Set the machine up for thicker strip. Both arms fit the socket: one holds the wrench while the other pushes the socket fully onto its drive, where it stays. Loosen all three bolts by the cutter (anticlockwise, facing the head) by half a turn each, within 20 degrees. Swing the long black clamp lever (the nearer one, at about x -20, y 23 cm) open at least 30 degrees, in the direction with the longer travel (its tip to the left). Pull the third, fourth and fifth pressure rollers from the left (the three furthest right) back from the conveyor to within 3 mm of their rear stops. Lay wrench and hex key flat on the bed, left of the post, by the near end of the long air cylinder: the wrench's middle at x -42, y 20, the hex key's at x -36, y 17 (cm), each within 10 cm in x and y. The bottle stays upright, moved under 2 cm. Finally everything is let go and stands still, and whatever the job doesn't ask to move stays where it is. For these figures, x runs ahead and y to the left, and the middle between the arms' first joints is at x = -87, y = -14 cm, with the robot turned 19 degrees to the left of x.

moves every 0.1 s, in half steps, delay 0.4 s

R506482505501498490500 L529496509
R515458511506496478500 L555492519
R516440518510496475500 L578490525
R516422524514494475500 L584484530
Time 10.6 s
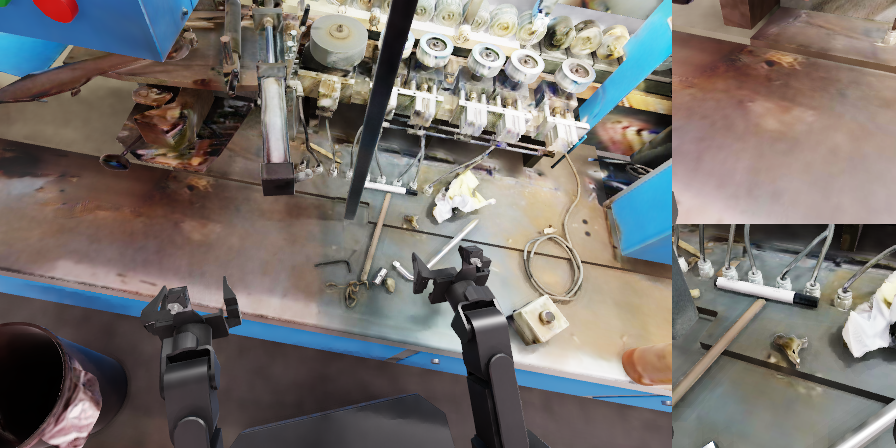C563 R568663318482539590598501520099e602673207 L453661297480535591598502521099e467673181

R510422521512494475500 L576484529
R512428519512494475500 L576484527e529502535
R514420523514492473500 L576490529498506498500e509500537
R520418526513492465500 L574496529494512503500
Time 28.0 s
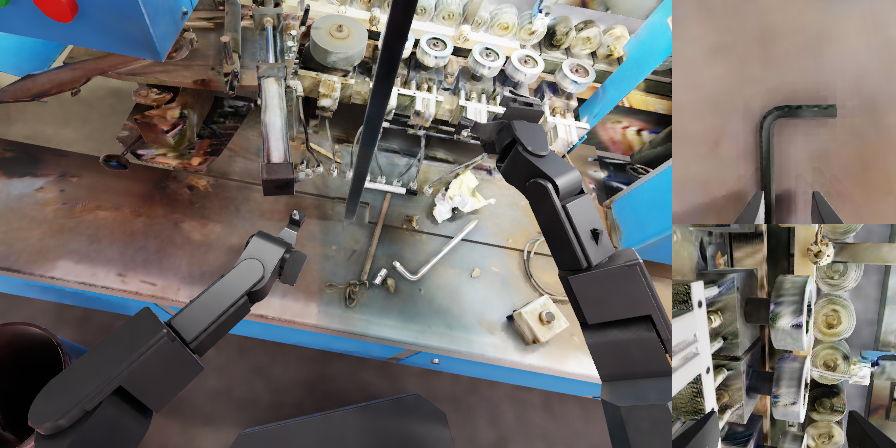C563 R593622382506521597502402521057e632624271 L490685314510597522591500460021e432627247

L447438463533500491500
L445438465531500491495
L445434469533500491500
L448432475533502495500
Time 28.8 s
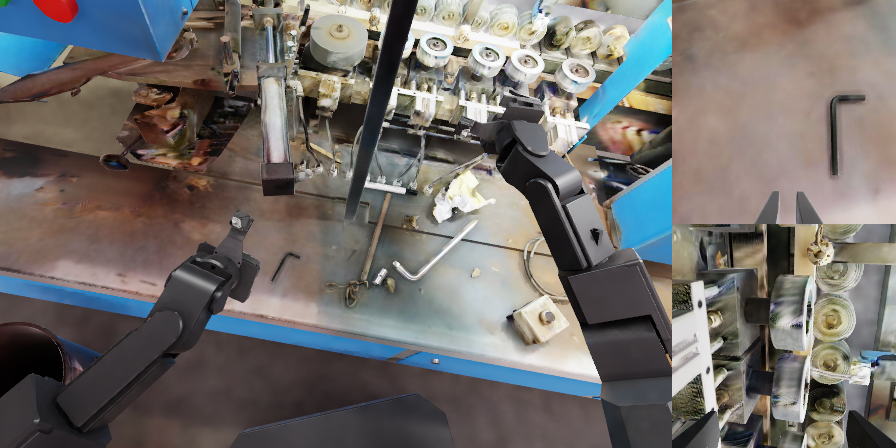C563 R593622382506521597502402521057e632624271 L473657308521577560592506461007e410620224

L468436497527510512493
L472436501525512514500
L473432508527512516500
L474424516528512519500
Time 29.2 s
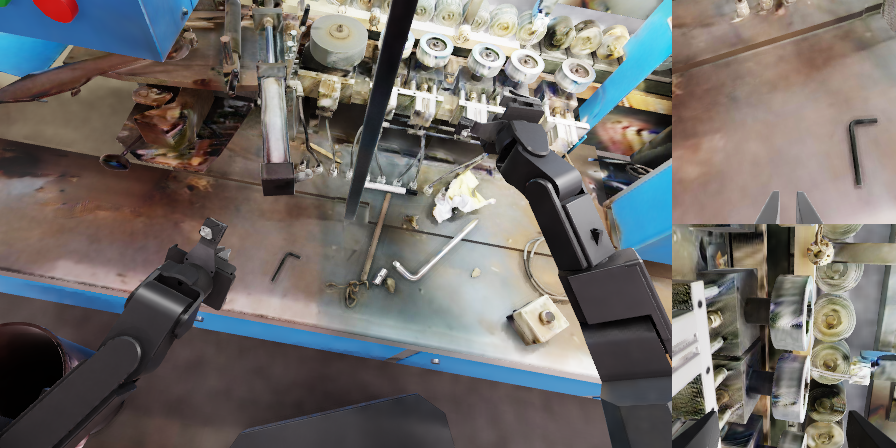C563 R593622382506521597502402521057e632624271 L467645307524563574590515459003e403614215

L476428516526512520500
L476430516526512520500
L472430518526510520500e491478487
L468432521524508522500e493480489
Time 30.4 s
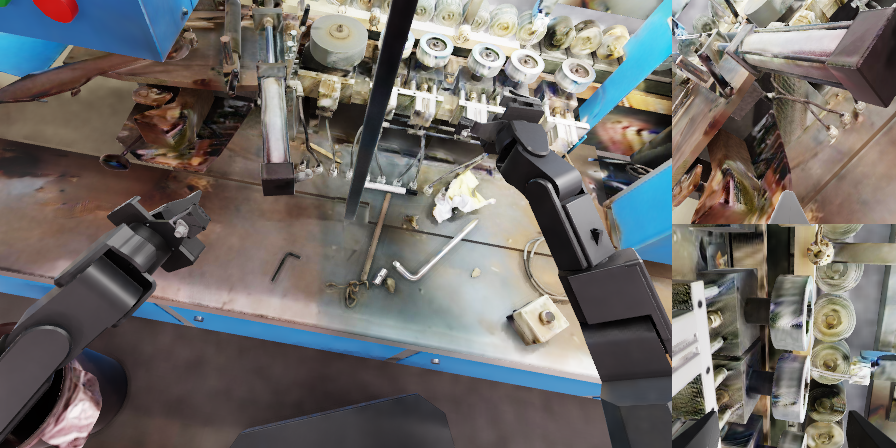C563 R593622382506521597502402521057e632624271 L463611315534531589559567455000e399602212

L493508558
L496510566
L503510577e533516559
L507510575e537514560
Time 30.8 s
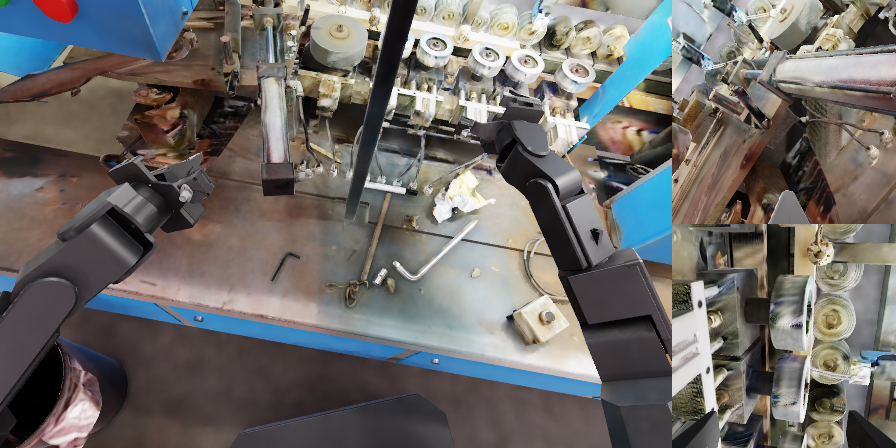C563 R593622382506521597502402521057e632624271 L463605327536525590553574458000e402601221

L499508574
L490504571500494498500
L488500549
L490508539
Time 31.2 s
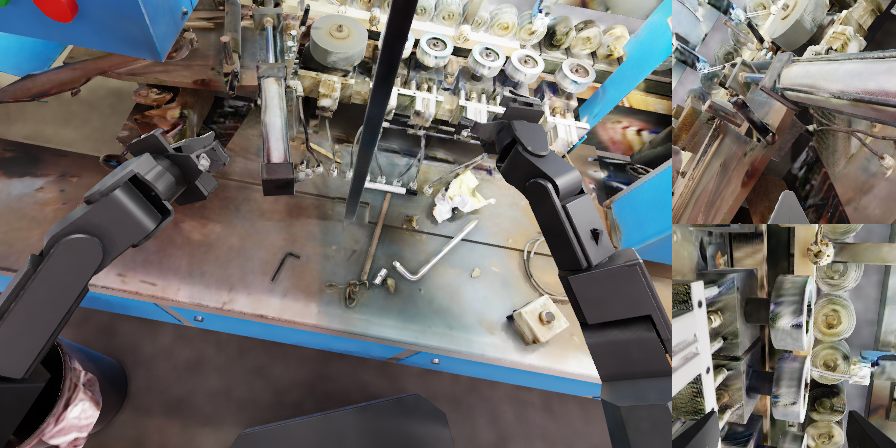C563 R593622382506521597502402521057e632624271 L466608339536526589552574457000e407602230

L493512535
L497508538
L499504530
L494504524
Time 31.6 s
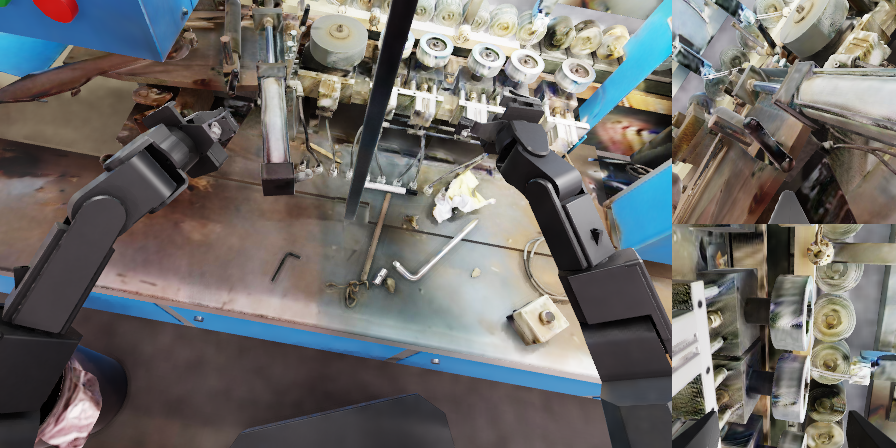C563 R593622382506521597502402521057e632624271 L467608350535524590554574459000e413603239

L492504521
L492506519
L496504520
L496504518
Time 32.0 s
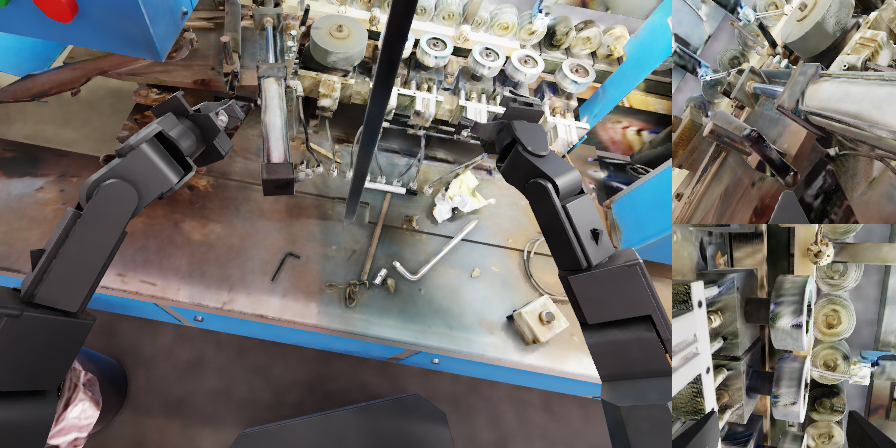C563 R593622382506521597502402521057e632624271 L468609356535525590554574459000e416603243

L494502518
L493502511
L491502505
L492502501
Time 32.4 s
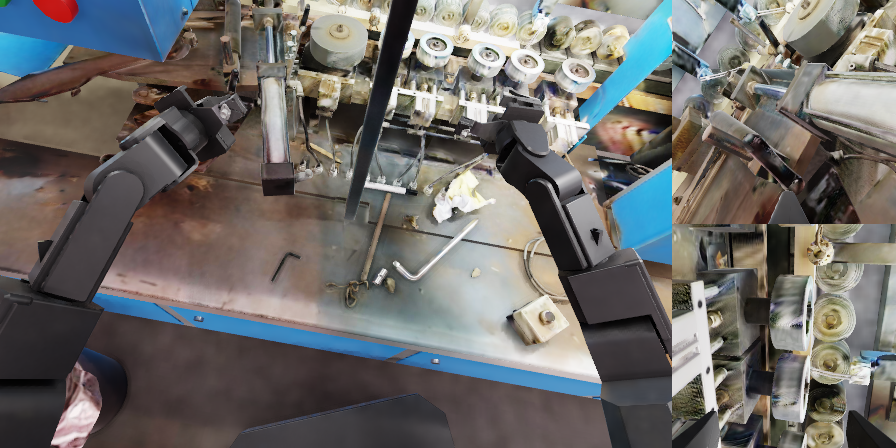C563 R593622382506521597502402521057e632624271 L468609359535525590554574459000e418602245

L492502501
L492502501
L492502501
L492500501
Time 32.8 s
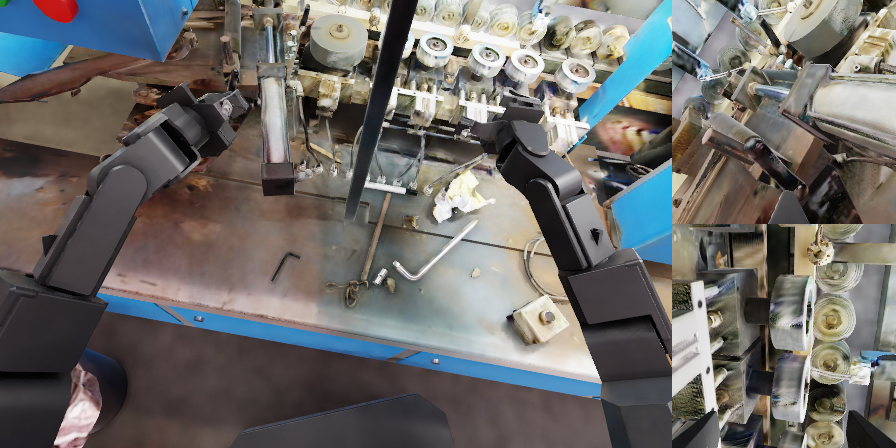C563 R593622382506521597502402521057e632624271 L468609360535525590554573459000e419602247

L492498501
L494498501
L496500502
hold
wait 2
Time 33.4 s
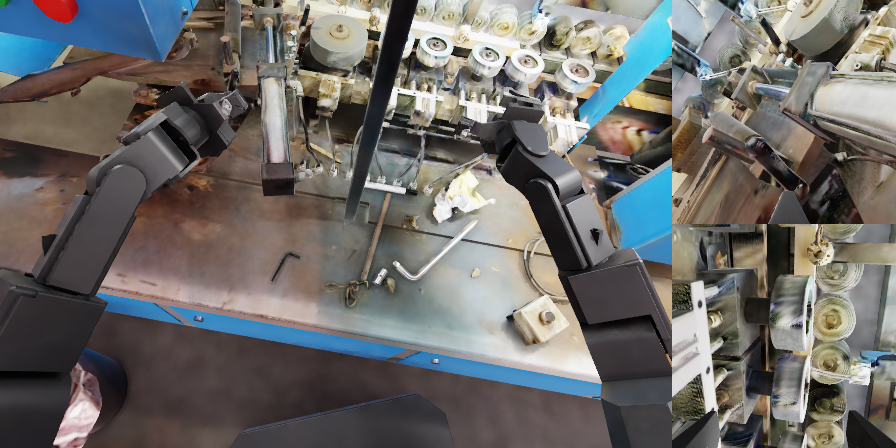C563 R593622382506521597502402521057e632624271 L468609360535525590554574459000e419602247

hold
L505504514
L511510531
L518514542
L528514543
L523514540
L513512535
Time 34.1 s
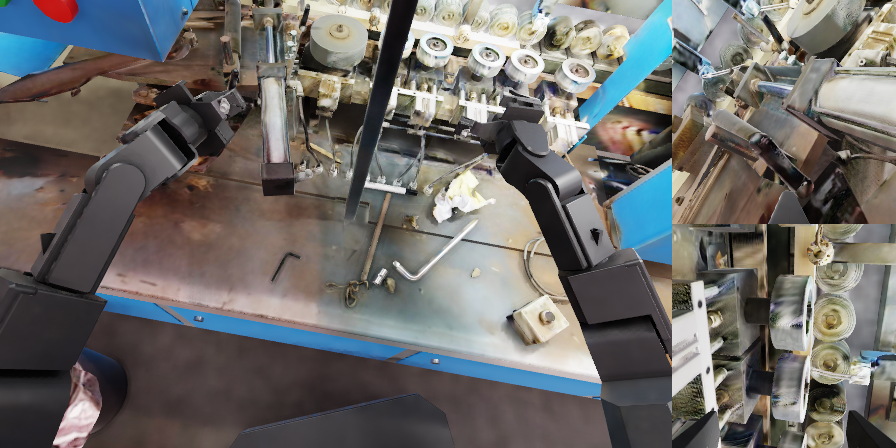C563 R593622382506521597502402521057e632624271 L467610362534525591554574459000e419601248

L512512527
L509508517
L509504517500498502500
L507500517
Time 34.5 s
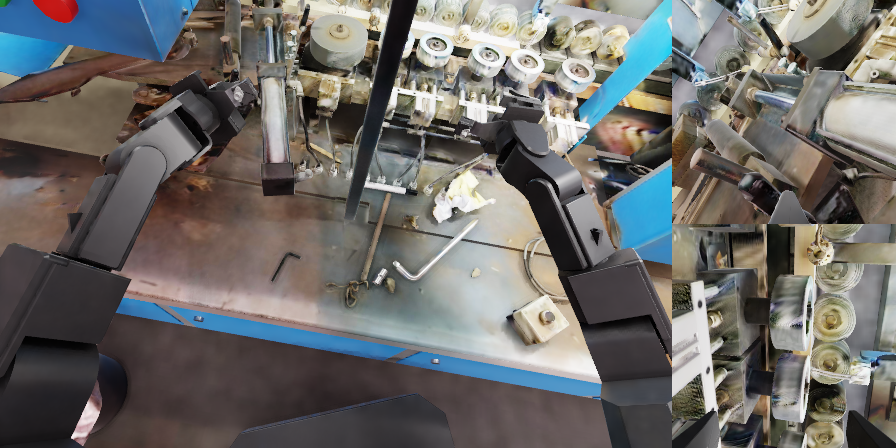C563 R593622382506521597502402521057e632624271 L470612369535525590554574459000e425600254

L506500519
L504500518
L502500518
L501498516
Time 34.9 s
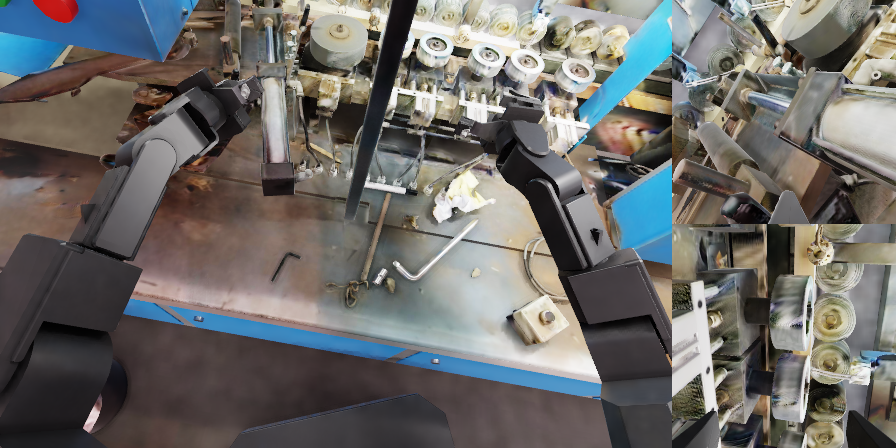C563 R593622382506521597502402521057e632624271 L472614372535526590553574458000e428600256

L497496512
L495494508
L493492507
L493492505
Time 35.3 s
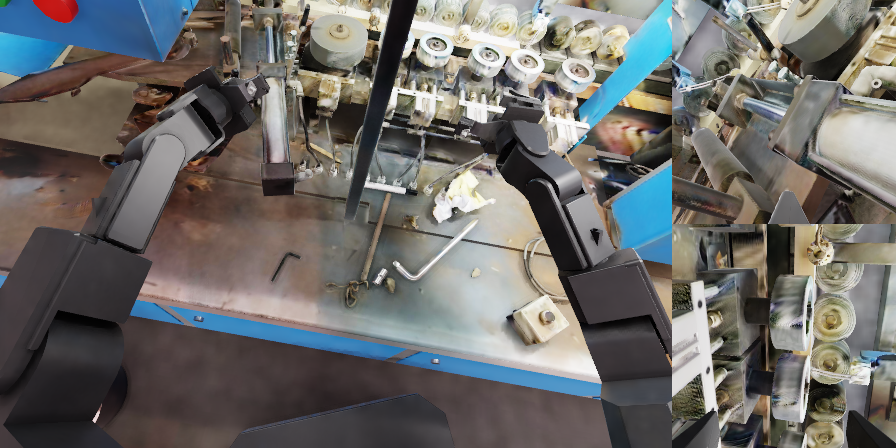C563 R593622382506521597502402521057e632624271 L474615375535526590552574458000e431599259

L493492505
L493492505
L493492505
L493492505
L487488507
L481484506
L477480506
L471476507
L467474507
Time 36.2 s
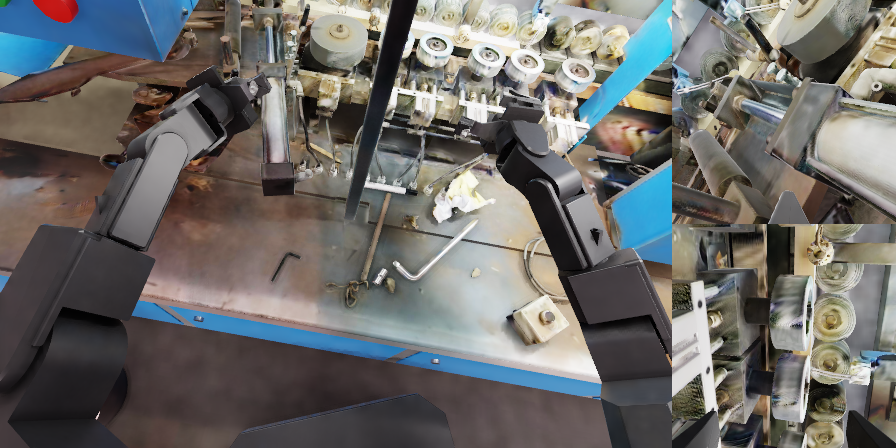C563 R593622382506521597502402521057e632624271 L474615375535527590552574457000e432599259

L461470507502494498500
L455470506504494498500
L447468505504494498500
L441470505504492498500
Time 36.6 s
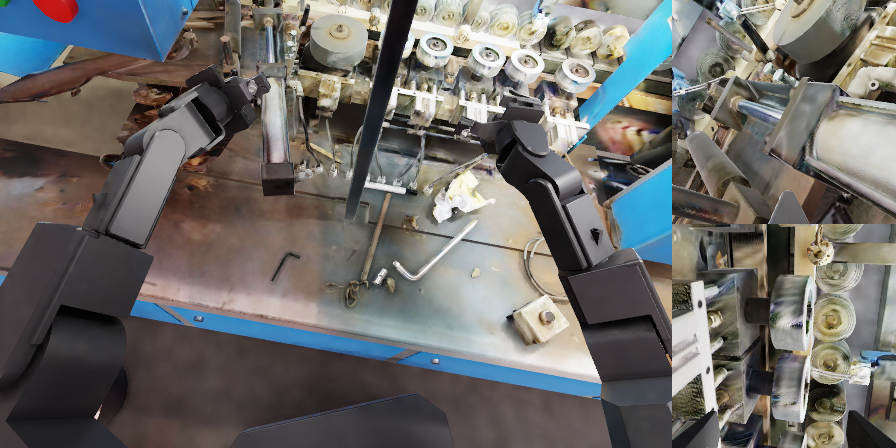C563 R593622382506521597502402521057e632624271 L474615375537528589551574456000e432598259

L439470505504490498500
L437472504504490498500
L437474504504490496500
L435478504504490496500
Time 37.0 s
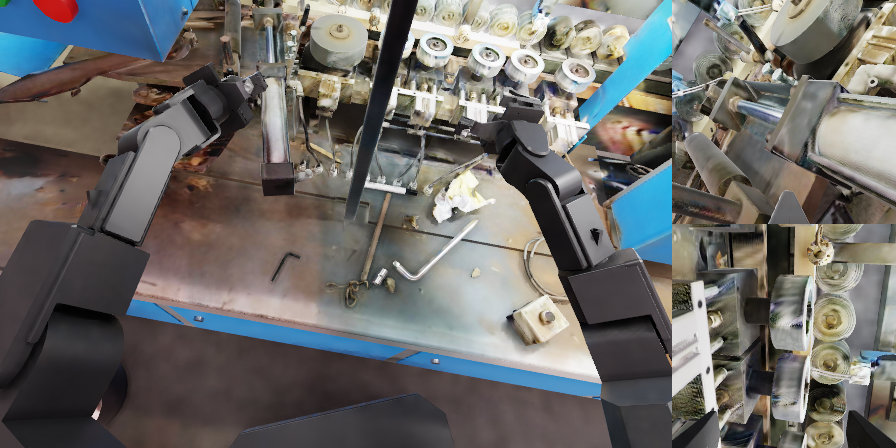C563 R593622382506521597502402521057e632624271 L473615375538529588550574454000e431597259

L435480504504490498500
L437482504504490498500
L440486503504492498500
L444488503502492498500
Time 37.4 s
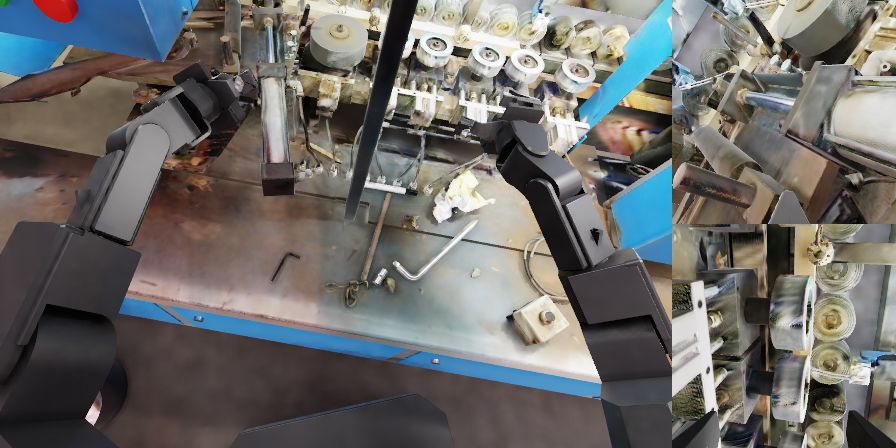C563 R593622382506521597502402521057e632624271 L470614375538528588550574455000e430596258

L440492503502490500500
L438492502502490500500
L444494503502490500500
L458498500500492500500
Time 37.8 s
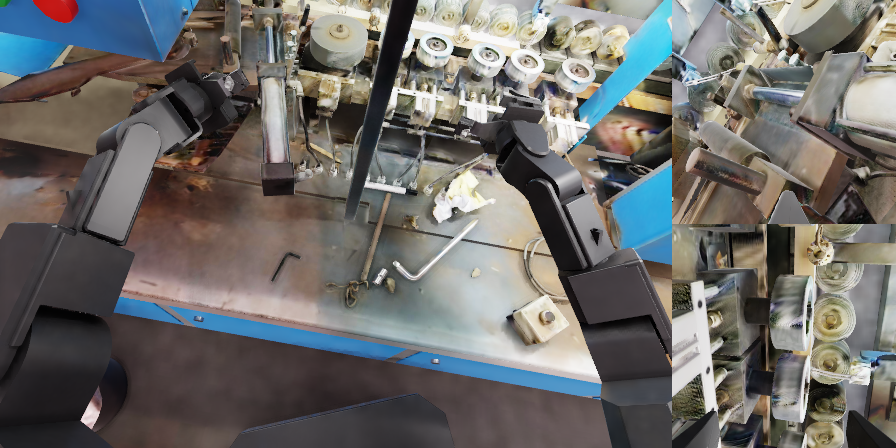C563 R593622382506521597502402521057e632624271 L467614375539527588551573455000e429595258

L470506499
L470506497
L470506497
L472506497
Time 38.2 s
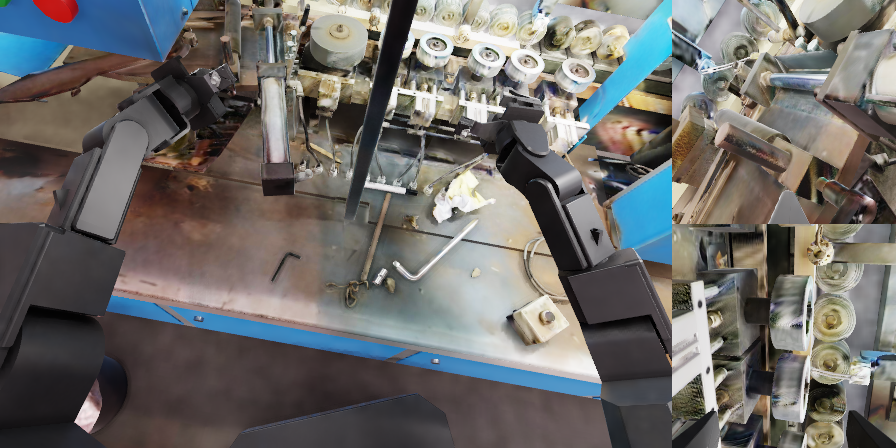C563 R593622382506521597502402521057e632624271 L462612375537526589552574457000e428594257

L470506497
L470506497
L472506497
L472506497
R501506530 L476502494
R503512558 L481500490
R510514565 L485498487
R502514568 L490498475
R506518573 L497504464
R508518565 L506508460
R509516551 L520506456500506498500
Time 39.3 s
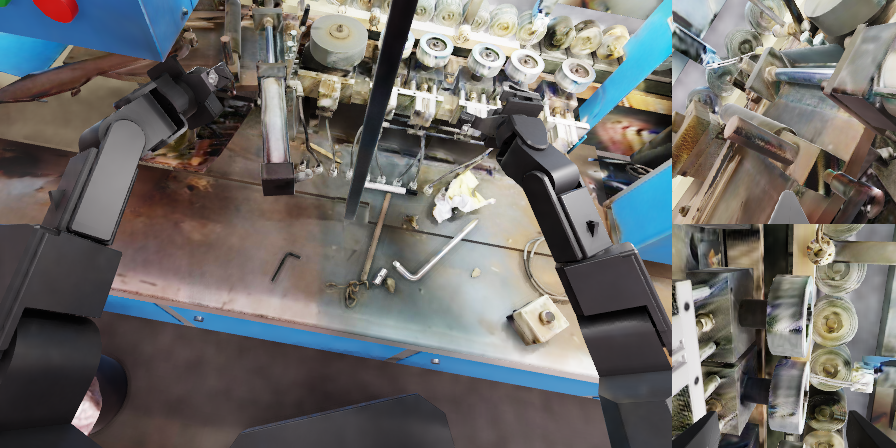C563 R595623388506521598502402521057e629622274 L460611375535526590552575458000e427594256

R508516541 L532504453500508498500
R506512527 L534504461500510496500
R502506522 L531496467502508496500
R500502522 L531490469502506496500
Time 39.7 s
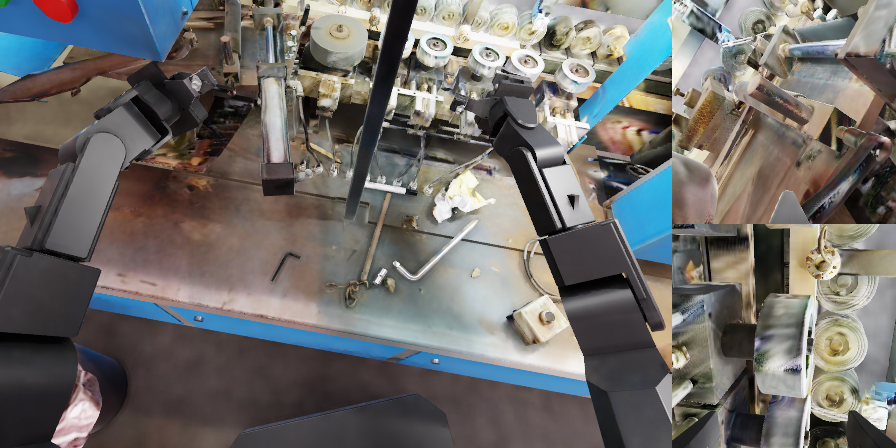C563 R595625400506520598502402520057e621617281 L454610370530526592553575461000e422596251

R498500524 L531494465502508496500
R496498520 L529496472502508496500
R496502518 L528496482500508496500
R501502516 L529496489500508496500
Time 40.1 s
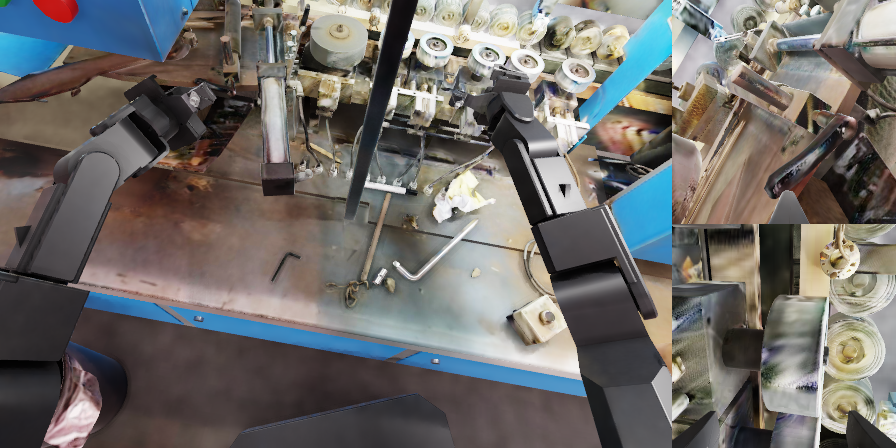C563 R596628405507521597502402521057e617614284 L455612364530527591553575460000e418598246

R498500518 L527494492502506496500
R498498518 L527494492502506496500
R496498518 L527496492500506496500
R497500512 L525498492500506496500
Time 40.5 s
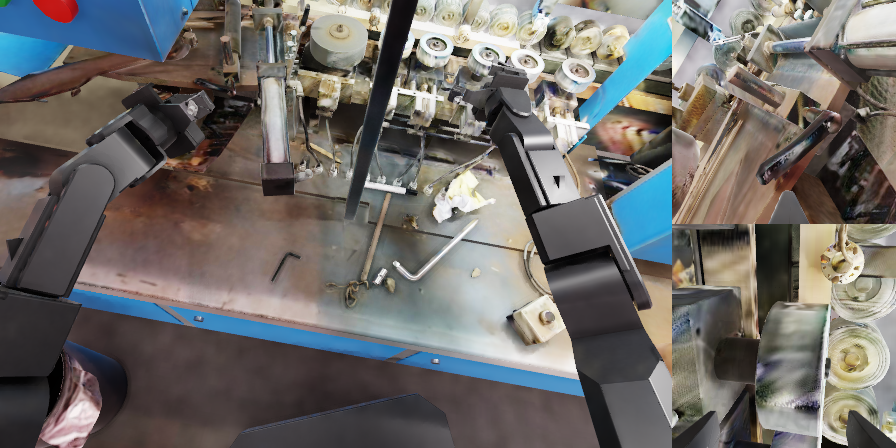C563 R596628408507521597502402521057e614611287 L455612361531527591552575460000e415599244

R497500506 L520500496
R496496502 L512500497
R494494501 L510500499
R494492503 L508498499
